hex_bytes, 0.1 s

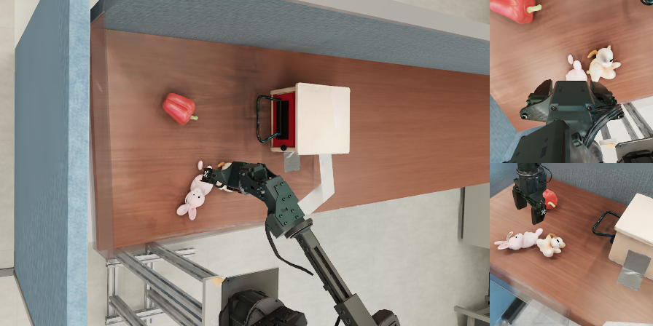R 393 677 -73, -3 100 1, 95 3 -31, 53. Camera 762, 55 83 -5, 83 -55 0

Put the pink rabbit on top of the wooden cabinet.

7D68088327EF7FB835000
